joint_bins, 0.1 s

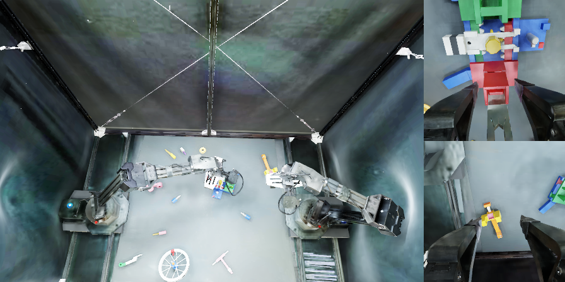R joints -30 -32 35 1 86 -119, 98 -301 213, 0 0 -100, 0 100 0, 45. L joints 18 37 -22 0 73 33, 167 -18 62, 1 -1 -100, -96 28 -1, 45. Camera -202 5 1269, 43 -2 -90, 2 -100 3

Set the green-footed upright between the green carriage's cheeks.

128 128 128 128 128 128 197 128 127 125 128 131 128 196
